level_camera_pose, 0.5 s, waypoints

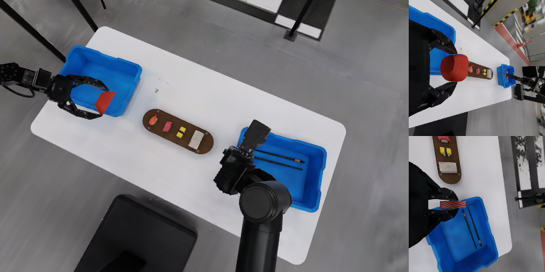R 114 698 108, 21 93 31, 84 0 -55, 23. L -348 662 278, 73 68 -6, -22 15 -96, 85. Camera 820, -1 97 24, 100 1 0
R528674277521593531584500445023 L413665320573568494478515404085

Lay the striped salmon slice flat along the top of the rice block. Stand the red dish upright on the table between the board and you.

R496677291517593534589500454011 L436657294596524482481505402075
